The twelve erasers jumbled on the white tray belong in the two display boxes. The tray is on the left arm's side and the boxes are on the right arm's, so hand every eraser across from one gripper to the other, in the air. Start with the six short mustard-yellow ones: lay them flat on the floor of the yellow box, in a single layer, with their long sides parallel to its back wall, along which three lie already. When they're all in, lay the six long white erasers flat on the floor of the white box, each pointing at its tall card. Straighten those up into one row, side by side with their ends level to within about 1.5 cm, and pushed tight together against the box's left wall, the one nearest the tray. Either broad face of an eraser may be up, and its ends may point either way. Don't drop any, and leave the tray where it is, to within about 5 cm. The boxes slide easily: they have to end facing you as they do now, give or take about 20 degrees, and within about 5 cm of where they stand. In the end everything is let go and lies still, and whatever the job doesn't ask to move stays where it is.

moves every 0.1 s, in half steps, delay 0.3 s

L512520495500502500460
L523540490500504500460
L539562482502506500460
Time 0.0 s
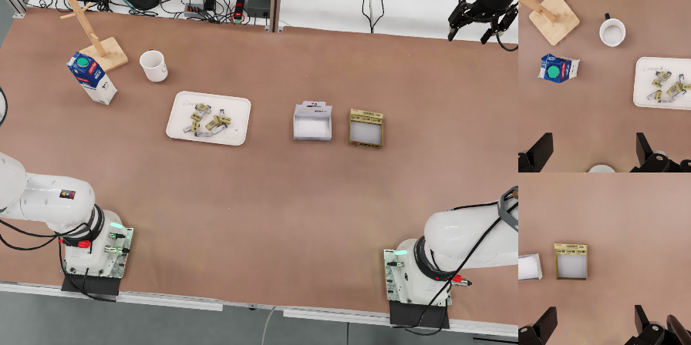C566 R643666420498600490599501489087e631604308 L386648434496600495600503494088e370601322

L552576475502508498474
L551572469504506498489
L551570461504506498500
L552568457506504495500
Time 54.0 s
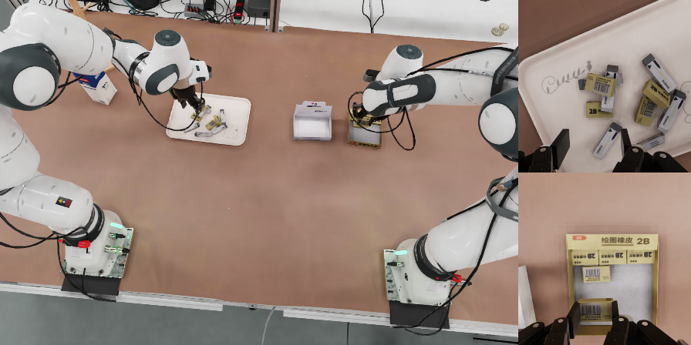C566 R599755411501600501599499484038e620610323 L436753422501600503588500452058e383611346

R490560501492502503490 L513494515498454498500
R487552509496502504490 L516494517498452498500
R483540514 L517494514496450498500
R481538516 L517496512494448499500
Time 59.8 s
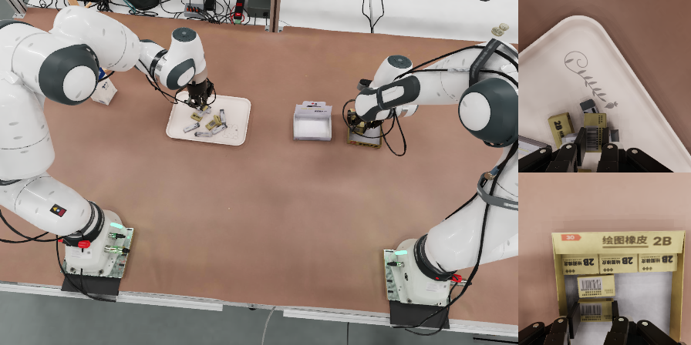C566 R598769412499600496598500482038e618617334 L445763433503600502567497575020e394621357

R500500500500498500490
R500498498500500500491
hold
hold
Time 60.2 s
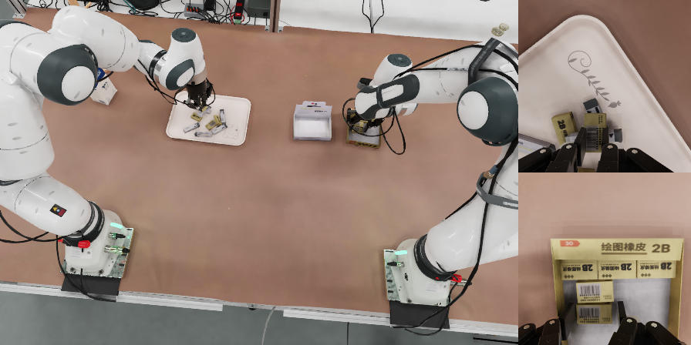C566 R598769413499600496598500483040e618617335 L445763432503600502567497574020e393620356

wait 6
R500490498 L500480502
R500480498 L500460500
R500464498 L500444500497508492490
R500446498 L500434496497518484490
R500418498 L497428492494528474490
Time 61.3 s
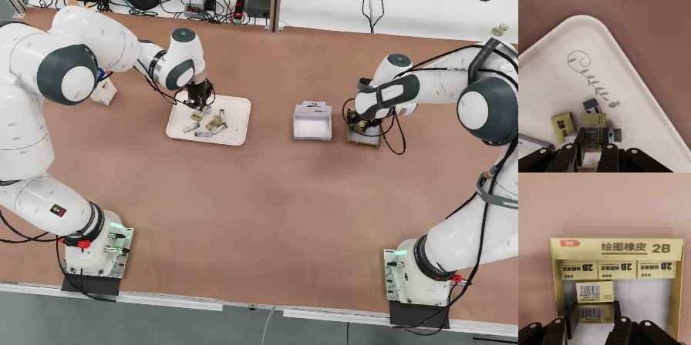C566 R598769413499600496598500483042e618617334 L445762432503600503566496575020e393619356

R500398498 L495428490493532470490
R498388498505508512500 L499428490495536466490
R496386496506516522500 L505430489497536466490
R489392495507522533516 L515432489501538464490
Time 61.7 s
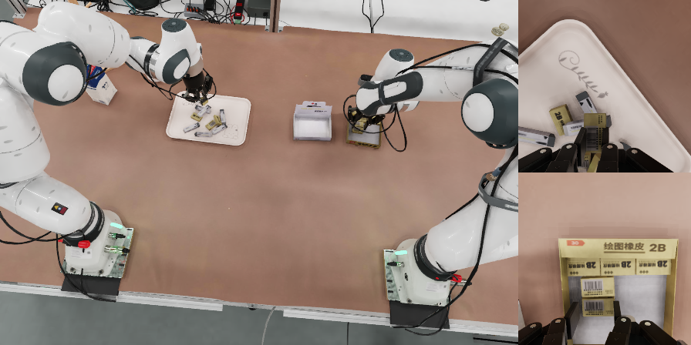C566 R597762413499600495599500483042e619614330 L447753433515599501574488567020e388616353

R485398489507524537516 L523432490503538464490
R475406488508524539515 L529434491505536463490
R465408489506524540500 L533434493505536463490
R453414492506522540500 L538436495508536461490
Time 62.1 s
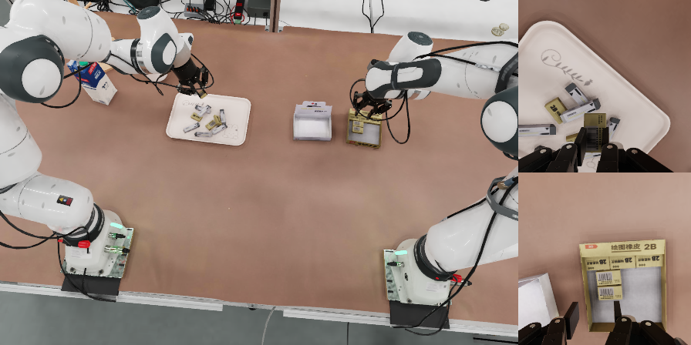C566 R596746416485599499595514474057e622609321 L448743434534594497581472552020e381613350

R445418497506522540500 L542436498510534461490
R440426500504522540500 L548438502512534461490
R436432502504522540500 L553438505512532459490
R430440506502522540500 L557436509514532459490
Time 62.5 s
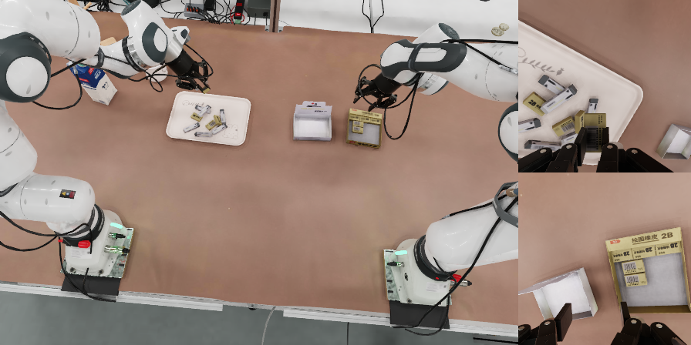C566 R589733417465594504586534463058e624606314 L453735433551586494581454535020e377611349

R427446511502522540500 L561436512516530456490
R423452515502522540500 L564438516520528456490
R422454521502522542500 L566442520520528454490
R420456525500520542500 L570446522522526454490
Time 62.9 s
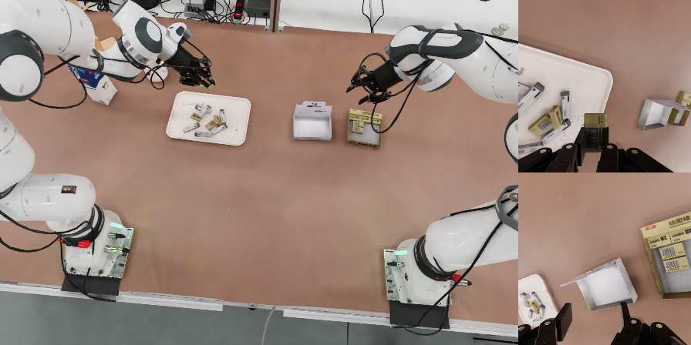C566 R578724419447584510572551453058e624605311 L460728433566575492575436518020e375611348

R418460528500520542500 L573448525522526452490
R417464532498518542500 L575450529524524452490
R415470536498518542500 L575450531523522450490
R415476540498518542500 L575450533525520449490
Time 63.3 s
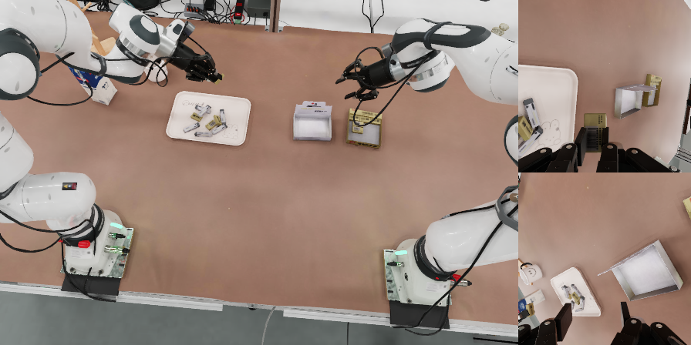C566 R566717421431571516554565446058e624605311 L467721432578562491562422499020e373611350

R415480542496518543500 L573448533527518447490
R415482542496516543500 L573446533527516447490
R415482542496516543500 L573444533529514447490
R413482542496514543500 L572442536529510449490
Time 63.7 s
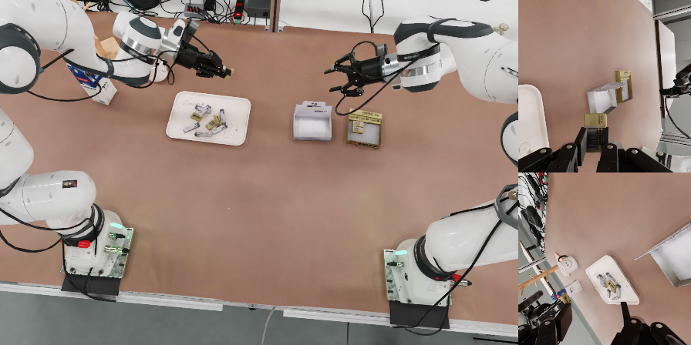C566 R553710424418553522533574442058e623606314 L476716433588546491544412481020e371614354

R413482542494514543500 L572440536531508449490
R413484542494512543500 L570438536531506447490
R416484544494512543500 L568436536531506447490
R416486544494512543500 L566436538533504447490
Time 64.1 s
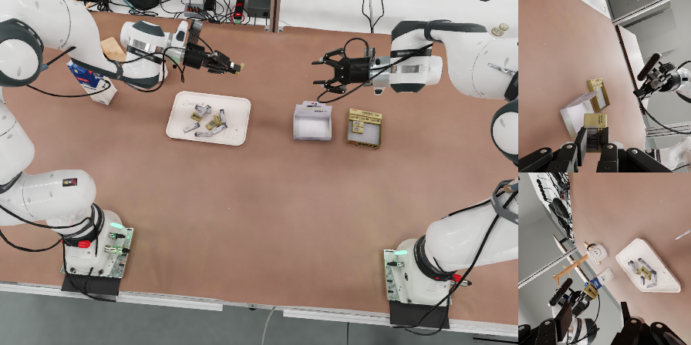C566 R540705428409533527510578439058e621608320 L485711435595528491523410463020e370618361

R419490542494510541500 L562438540531502449490
R439498534495508529500 L548446538522500458490
R449502531496508524500 L540450537519498462490
R455502530496508522500 L534452537515498466490
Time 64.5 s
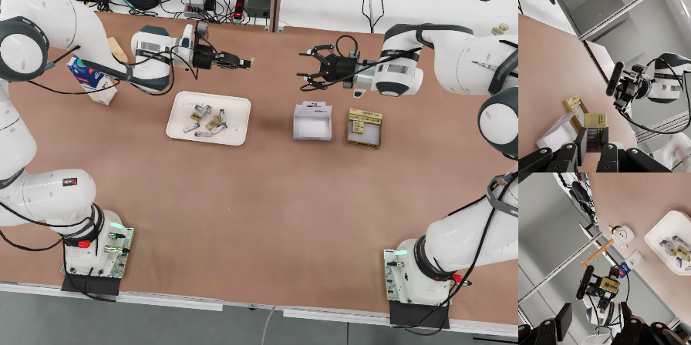C566 R527699432405512530489576436058e619612326 L494706435599510491504416447020e368623367

R458500526498506520500 L531452533515496468490
R462504524497506516500 L529454533511498471490
R474510520497506510500 L523460530508498475490
R476512518497506508500 L519462530506498477490
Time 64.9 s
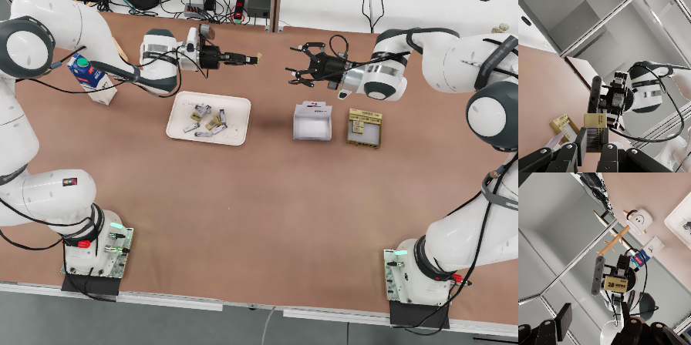C566 R520697435405499531478573436058e618616332 L499702437600499492494422438020e368628371

R477512516497506508500 L519464530506498477490
R477510516497504508500 L519464528506498477490
R475512516497504508500 L521466528506498477490
R475512516497504508500 L521466528506498479490
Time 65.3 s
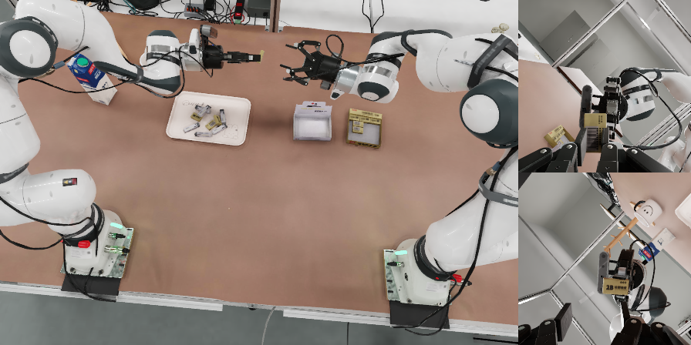C566 R517695436406494532473572435058e617618335 L501701437600494492490425434020e368631373

R477514516497506508500 L520468526504498480490
R483518514498506504500 L517470527502498482490
R487520513 L515472527501498484490
R491520511 L510474525499498486490
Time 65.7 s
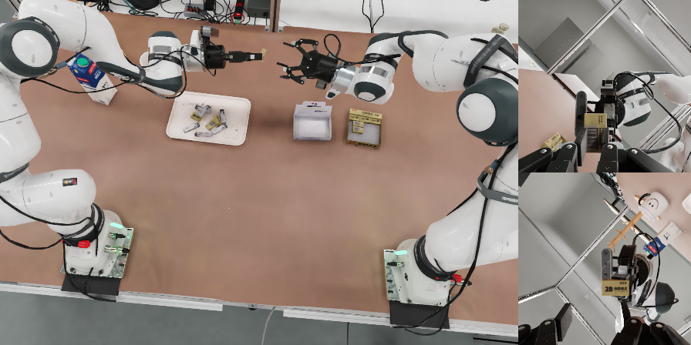C566 R515694437406490532470570435058e617619336 L503699438599490492488428432020e367632375

R493518511 L510474525499498488490
R493518511 L510474525499500488490
R493518509 L508478521499500490490
R493518509 L503486516497500492490
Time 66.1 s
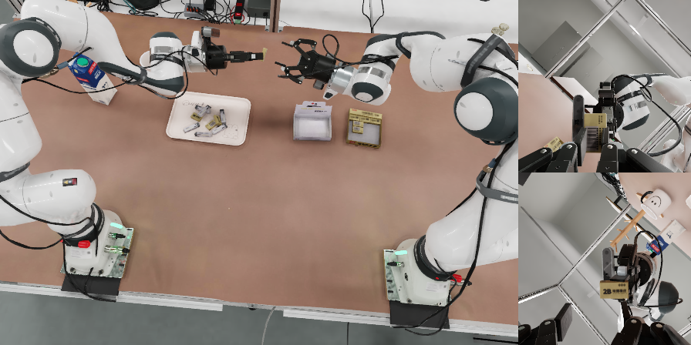C566 R514694437406488532469570435058e616620337 L504698438599488493486429431020e367634376

R495516507 L501496508
R497510506
R500504504 L498500496
L495498494
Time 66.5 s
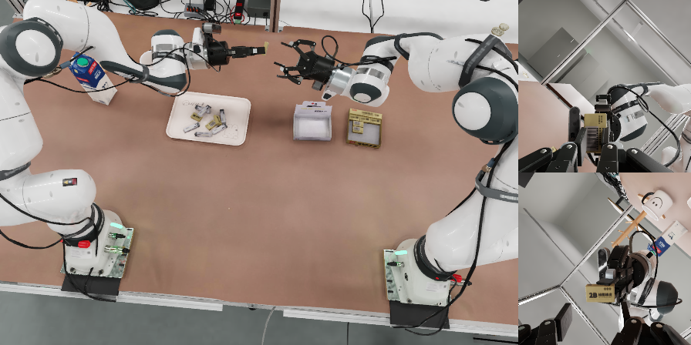C566 R513696438407488534468569436058e616621338 L505696441598483494483429431020e367636377

L495498494
L495498494
L495500494
R502498496 L495502494
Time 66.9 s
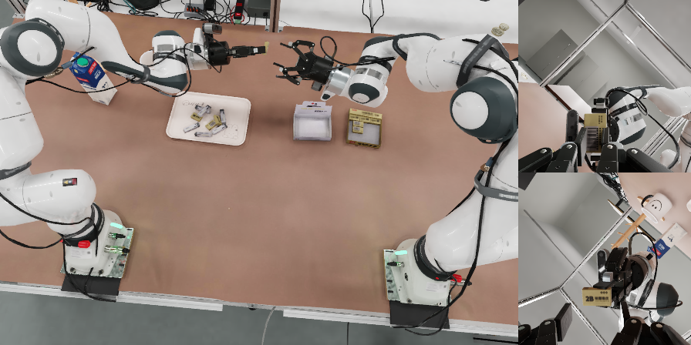C566 R513697439407489535468569436058e615621339 L505696442598482494483429432020e367637378

R502498496 L497502492
R502498496 L497502492
R502498496 L497502492
R502498496 L497502494
R502498498 L497500494
R502498498 L497500494
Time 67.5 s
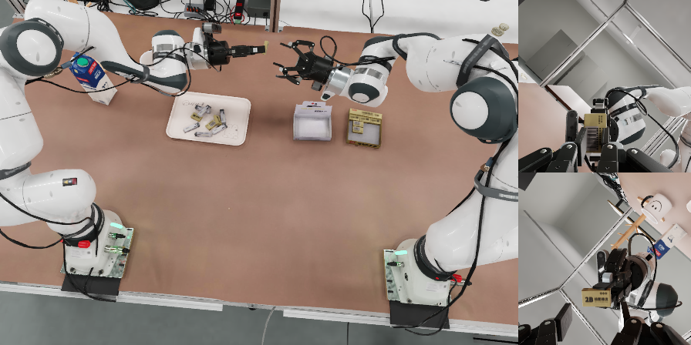C566 R513697439407489535468569436058e615621339 L505696442598482494483429431020e367637378

R502498498 L498500496
R488494505497494492500 L498500496
R477492510497490488500 L498500496
R475490510497488486500 L498500496
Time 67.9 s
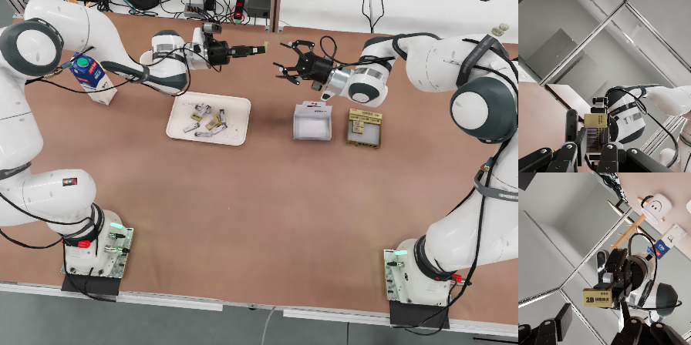C566 R513697439407489535468569436058e615621339 L505696441598482493483429432020e367637378

R469490511497488490500
R471496511497492494500
R475504508498494496500
R476508506498494498500
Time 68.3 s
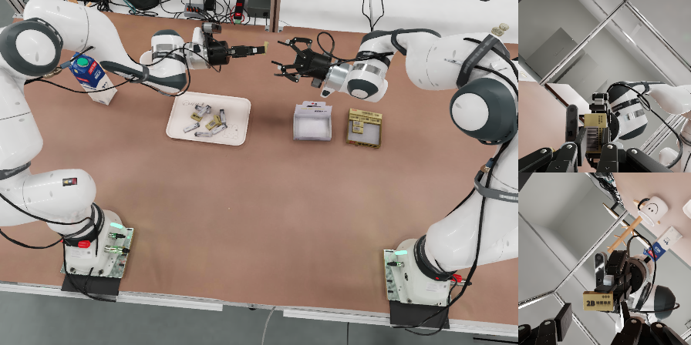C566 R510695440406494533473570434058e614621338 L505696441598483493483429432020e367636378

R477510508498494500500
R477512512498494500500
R475512514
R479516516
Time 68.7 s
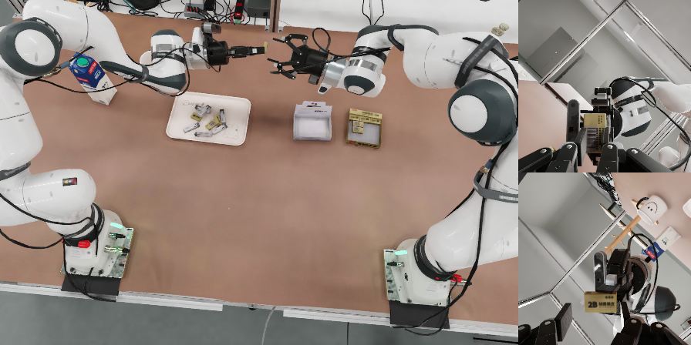C566 R507694441405495532474571434058e613621338 L504696441598483493483429432020e367636377

R483516514
R489518513
R491518513
R491518513
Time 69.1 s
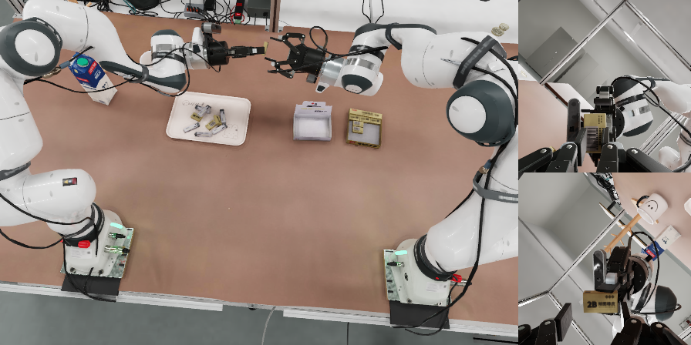C566 R505693441405495532475571435058e613621338 L504696441598483493483429432020e367636377

R491518513
R493516511
R495512507
R496506504
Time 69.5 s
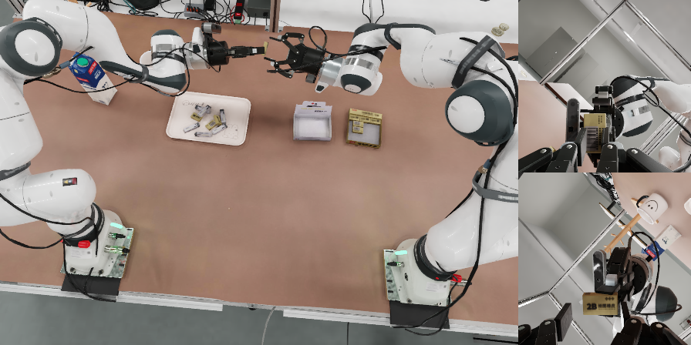C566 R504694442405495531475571434058e612622339 L504696441598483493483429432020e367636377

hold
R502494496
R501494494
R503494494
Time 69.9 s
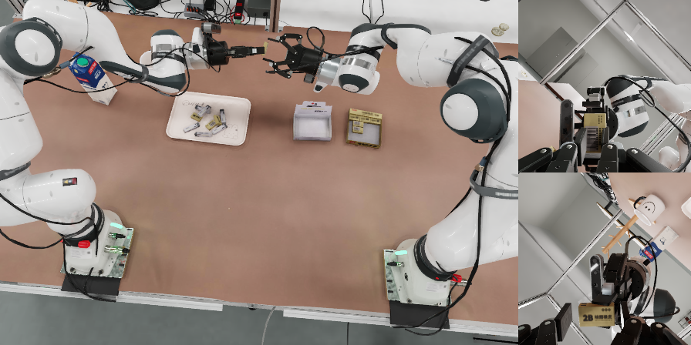C566 R503696443405495530475570433058e612624341 L504696441598483493483429432020e367636377

R503494494
R503494494
R503494494
R503494494
R503494494
R503496494500500500460
R503496494500500500460
R503498494498500500460
R504498496498502500460
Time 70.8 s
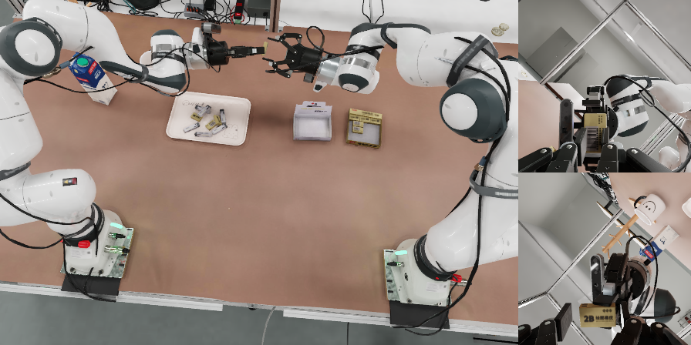C566 R503695443405495530475570433057e612624341 L504696441598483493483429432020e367636377

R504498496500502500461
R502498498500502500462
R502496498500500500462
hold
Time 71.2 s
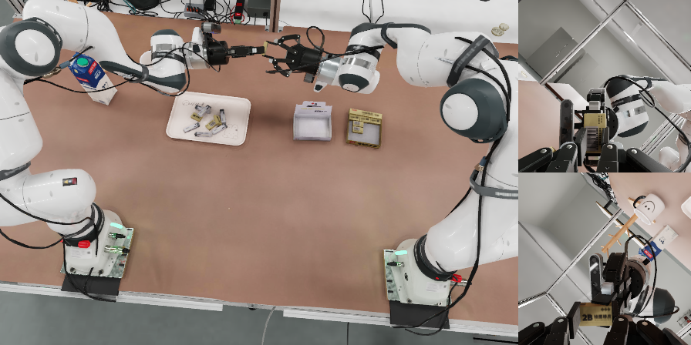C566 R504696443405496530476570433038e612624341 L504695441598483493483429432020e367636377

hold
L498502504
L498502504
L498502504500498500516
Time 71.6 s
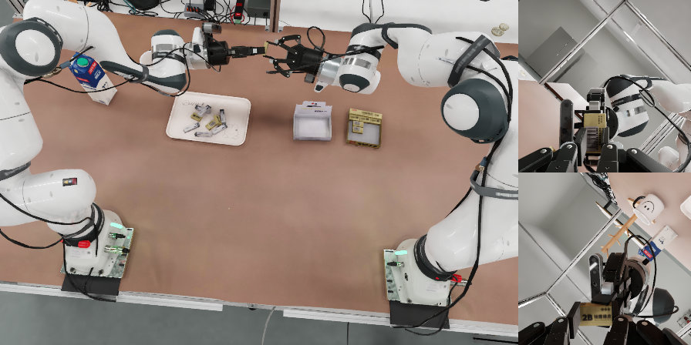C566 R504696442405496530476570433038e612624340 L505695440598483493483429432020e367636377

L498502504500498500516
L498502504500498500516
L500502502500498500509
R500504502
R500506502
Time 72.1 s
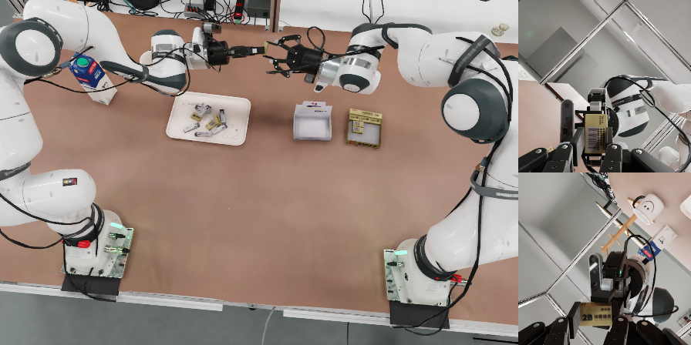C566 R504695442405495529476570433038e612623340 L504696441598483493483429432036e367636377

R500506502
R500506502
R500506502
R500506502
R500506502
R518506496 L484502497502502502500
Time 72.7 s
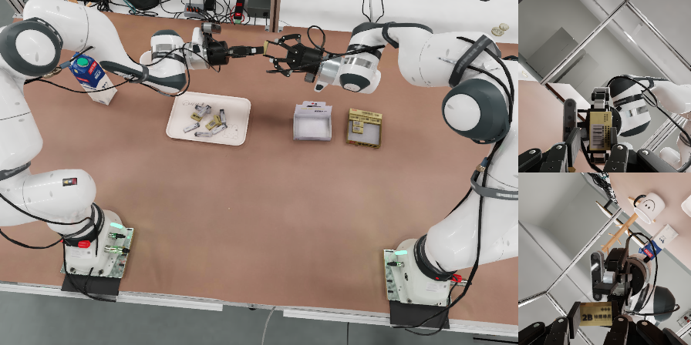C566 R504695442405495529476570433038e612623340 L504696441598483494483429432036e367636377

R535506491500500498490 L468506499
R561510482499496486490 L452510498501506516522
R582512474499494472490 L439514496503510528522
R596514469500490462490 L434518486504514540522
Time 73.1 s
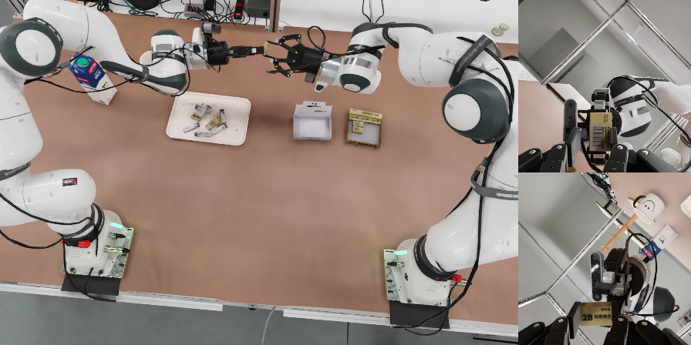C566 R505696442405496530476570433038e613622339 L504696442598483494484429432036e367636377

R601516467500490458490 L436518478502518546509
R584514470500490462490 L443514473500516544500
R581522468500490462490 L447522469500516544500
R582532470502488460490 L447530467500518548500
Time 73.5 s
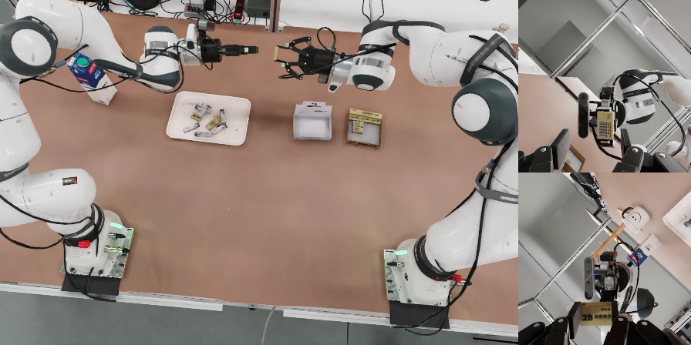C566 R517699439404509526489572432038e616619335 L497699444600495492491428431058e366632374

R572532475501490464490 L453534468500516542500
R576534477503490464490 L453538470500516544500
R580536477502488462490 L455542470500516546500
R572534479503488464490 L459538472500516544500
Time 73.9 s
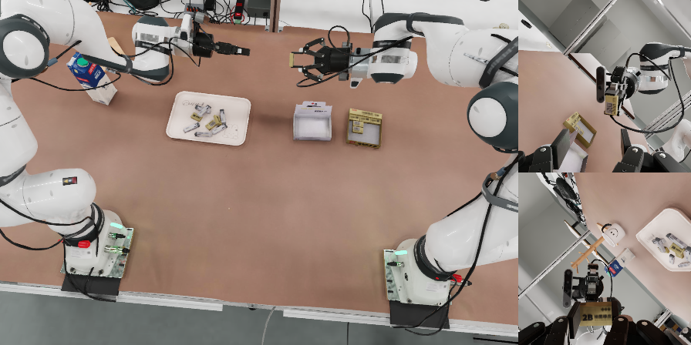C566 R527702436405524521504573431038e619614330 L492701442599511487500428431058e367626369

R577534481505488463490 L459538472500514546500
R581536481504486461490 L457540472502514548500
R571532483505488465490 L459538474502512544500
R575532483505488465490 L459540474502514544500
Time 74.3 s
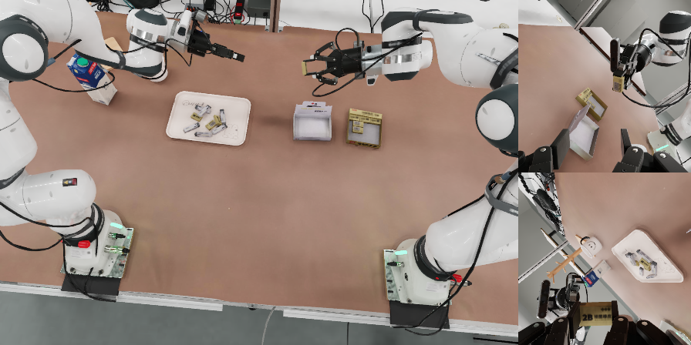C566 R540708432410542514523571433038e621612326 L487707440593531481509429430058e369622365

R579536483507486463490 L455544472502514548500
R573534485505486465490 L457540474502512544500
R577534485507486465490 L458540476504512544500
R581536485507484463490 L458542476504512546500
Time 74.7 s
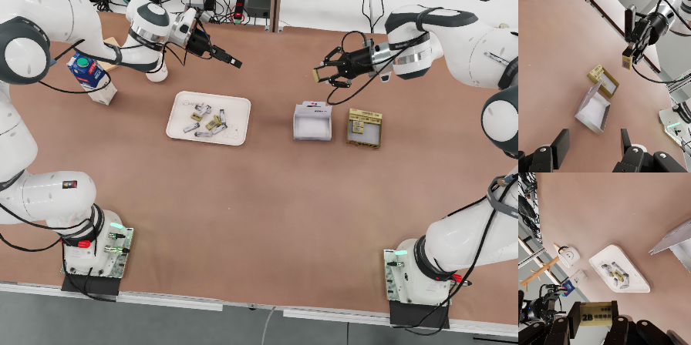C566 R551714429418557508539566436038e622610324 L483712437585548477518433428058e372619362

R573532485507486467490 L458540480504510544500
R575532485507486465490 L458540480504510546500
R581536485509484463490 L456542480504510548500
R573530487507484467490 L458536484504510544500
